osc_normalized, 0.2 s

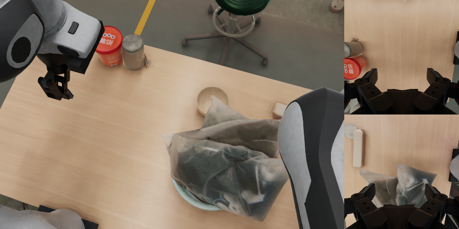R 326 -250 310, -2 -2 -100, -100 -2 2, 85. L 333 249 319, 2 -1 -100, -100 0 -2, 85. Camera 100 -33 872, 35 11 -93, 30 -96 0

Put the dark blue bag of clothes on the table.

[-0.046, -0.029, -0.027, 0.090, 0.063, -0.086, -1.00, -0.001, 0.005, 0.076, 0.000, 0.000, 0.000, -1.00]
